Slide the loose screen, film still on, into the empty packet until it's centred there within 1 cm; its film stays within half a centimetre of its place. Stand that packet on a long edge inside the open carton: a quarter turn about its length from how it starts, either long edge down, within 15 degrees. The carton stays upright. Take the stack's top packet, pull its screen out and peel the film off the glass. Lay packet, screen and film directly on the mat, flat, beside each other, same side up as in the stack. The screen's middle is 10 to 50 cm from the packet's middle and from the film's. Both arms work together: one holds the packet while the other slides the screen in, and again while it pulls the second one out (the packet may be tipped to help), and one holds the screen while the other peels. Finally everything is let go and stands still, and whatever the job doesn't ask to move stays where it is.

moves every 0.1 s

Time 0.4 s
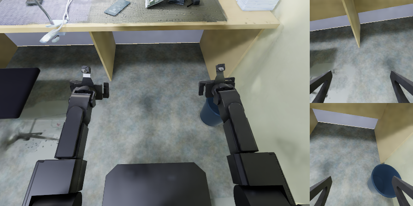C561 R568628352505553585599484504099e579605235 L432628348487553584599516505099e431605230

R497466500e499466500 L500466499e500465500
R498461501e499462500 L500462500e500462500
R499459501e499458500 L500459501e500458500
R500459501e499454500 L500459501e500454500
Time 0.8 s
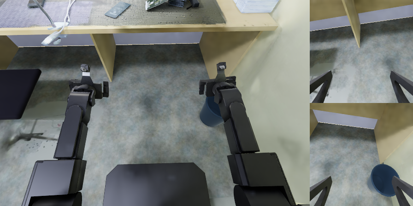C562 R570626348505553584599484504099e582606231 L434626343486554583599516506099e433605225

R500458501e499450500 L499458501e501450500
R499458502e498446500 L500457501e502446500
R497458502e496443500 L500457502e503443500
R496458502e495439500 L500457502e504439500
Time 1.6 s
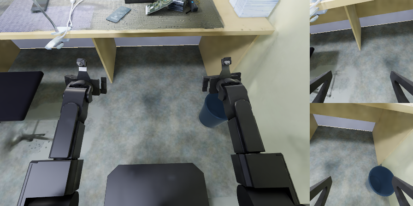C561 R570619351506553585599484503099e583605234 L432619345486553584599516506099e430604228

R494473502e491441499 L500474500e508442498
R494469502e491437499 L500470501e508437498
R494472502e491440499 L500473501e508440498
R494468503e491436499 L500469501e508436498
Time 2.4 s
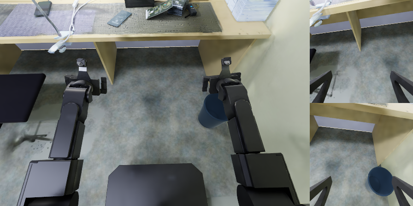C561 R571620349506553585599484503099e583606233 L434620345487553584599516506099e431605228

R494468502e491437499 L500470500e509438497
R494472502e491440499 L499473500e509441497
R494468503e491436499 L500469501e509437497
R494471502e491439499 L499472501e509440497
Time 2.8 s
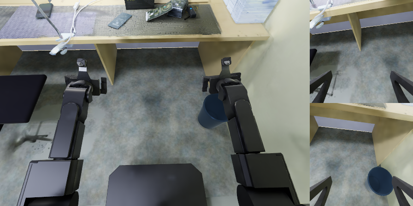C561 R570618352507553584599484502099e581604235 L432618349487554584599516505099e428603232

R494474503e491442499 L500475501e509443497
R494470503e491438499 L499471501e509439497
R494473502e491441499 L499474500e509442497
R494468502e491437499 L499470501e509438497
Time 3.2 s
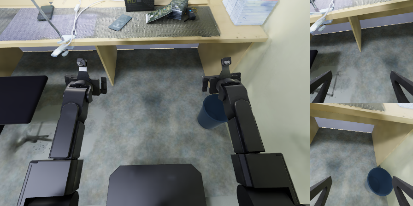C561 R570619351506553585599484503099e581605235 L432619347487553584599516506099e429604230

R494471502e491440499 L499473500e509441498
R494467503e491436499 L499469501e509437497
R494471502e491439499 L499472501e509440497
R494473503e491442499 L499475501e509443497
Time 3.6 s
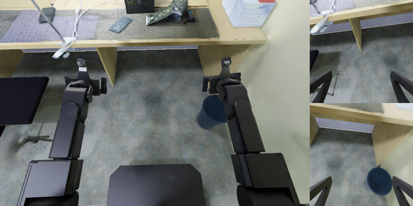C562 R574624350507553585599484502099e586609234 L436623346487553584599516505099e433608229

R494470503e491438499 L499471501e509439497
R494473502e491441499 L499474500e509442497
R494469502e491437499 L499470500e509438497
R494472502e491440499 L499473500e509441497
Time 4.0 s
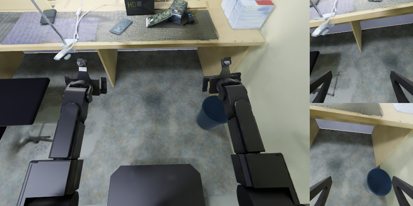C562 R571620348507553585599484502099e583605231 L434619344487553584599516505099e430604227

R494468502e491436499 L499469501e509437497
R494471502e491439499 L499472501e509440497
R494474503e491442499 L499475501e509443497
R494470503e491438499 L499471501e509439497
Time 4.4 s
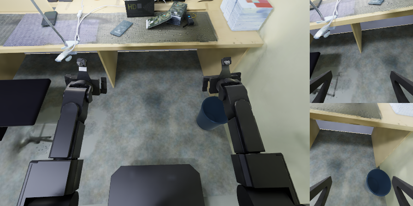C561 R569621348506553585599484503099e582607232 L432621343486553584599516506099e430606226

R495474502e491441499 L499474500e509442497
R494469502e491437499 L499470500e509438497
R494472502e491440499 L499473500e509441497
R494468502e491436499 L499469501e509437497
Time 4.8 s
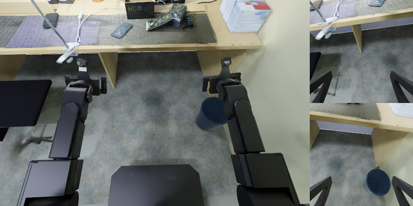C561 R572617356507553584599484502099e583603239 L434617353487553584599516505099e430602236

R494471502e491439499 L499473500e509440497
R494474503e491442499 L499475501e509443497
R494470503e491438499 L499471501e509439497
R494474502e491441499 L499474500e509442497
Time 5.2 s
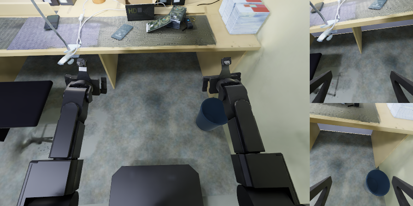C561 R568621351507553585599484502099e579606234 L430621347487553584599516505099e426606230

R494471502e491439499 L499472500e509440497
R494474502e491442499 L499475500e509443497
R494477502e491445499 L500478500e509446497
R494480502e491448499 L500481500e509449497
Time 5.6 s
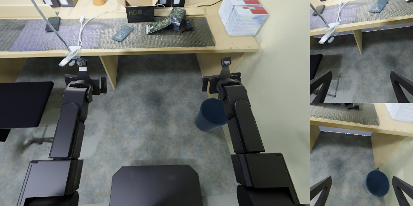C562 R572620350506552585599484503099e584606233 L435620346487552584599516506099e432605229

R494483501e491451499 L499485499e508451497
R494483501e491454499 L499486499e508454497
R495484500e492457499 L500487498e508457497
R495483500e492460499 L501486499e508460498
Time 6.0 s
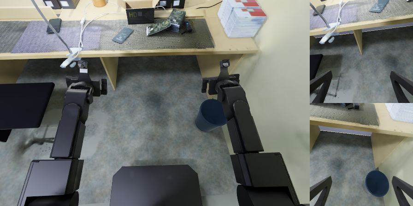C561 R570625351506552585599484503099e582607234 L432625347486552584598516506099e430607229

R495484500e492463499 L501485499e507463498
R495484500e493466499 L500484499e506466498
R498484500e494468499 L499484499e505468498
R499483500e496471499 L499485499e504471498
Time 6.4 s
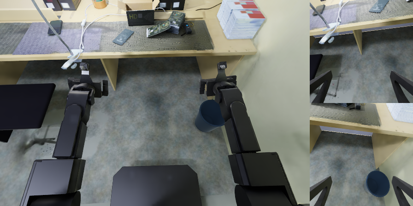C561 R570625353504553585599484505099e583605236 L434625347486553584598516507099e433604229

R500483500e497474499 L500485499e503474498
R501483500e498476499 L500485499e502477499
R502484500e499479499 L500484499e501479499
R502484500e499482499 L500485500e501482499
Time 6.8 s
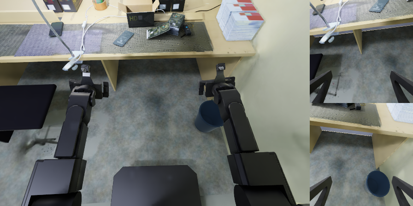C561 R567630352505553585599484505099e579608235 L431630347486553584599516506099e430607229

R502487500e499485499 L500487500e501485499
R502489500e499488499 L500490500e501488499
R502492500e499491499 L500493500e501491499
R502495500 L500495500
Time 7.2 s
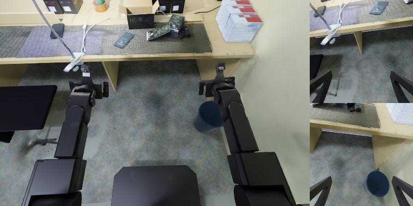C562 R567628350505553585599484504099e579606233 L431628346487553584599516505099e430606228

R502497500
hold
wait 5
R499497492498494500500 L503488491503501498484
R498495484496489500500 L505477481505501496484
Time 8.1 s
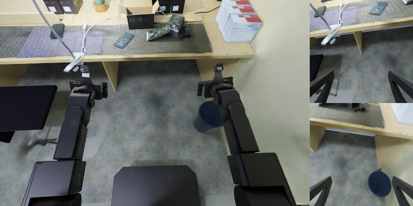C562 R564628348499555584598486511099e580606232 L432627344488552584599515505087e430606226

R506491482497490499500 L506472478506501496492
R511489482497489497500 L507467480507501496485
R506488482497487499500 L508463481508502495485
R508489483497489498500 L506467481508501496491
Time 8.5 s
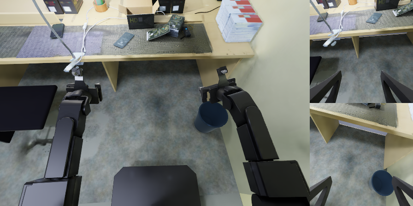C562 R564626340485560579595487529099e589603227 L434617335492546588599509504067e430606216

R510490483497490497500 L506469480507501497485
R506489482497488499500 L508467479507501495485
R509490483497490498500 L507467480507501495491
R511491483496490498500 L506467479507501496485
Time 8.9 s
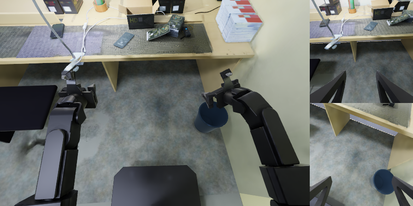C562 R563624333472564571589489545099e598599224 L436607327495540592600504504048e431605207

R507489482496488499500 L506466479507502496485
R511489485497490497500 L507468480507502496491
R510489482496488498500 L504479489505501498500
R507488477495484499500 L502490497
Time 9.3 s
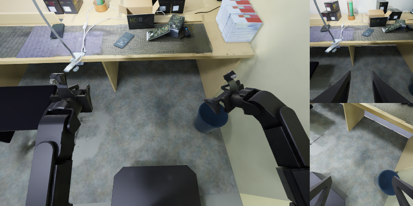C562 R563620325458568560578494562099e607594223 L438599321497534594600501503035e431604201

R510492485498491497500 L502495501
R509494487498492497500 L502496500
R501494483496489499500 L501496500
R506492484496489498500 L501496501
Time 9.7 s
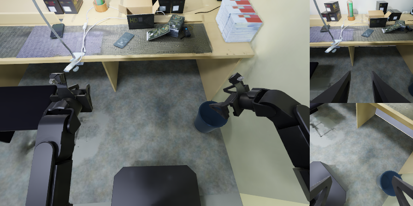C562 R564617319451571551569496572099e614589223 L438599321498534594600500502035e431604201

R507495491498494498500 L501496501
R502497492498495498500 L501497501
R499498490497493499500 L501497501
R500497489497493499500
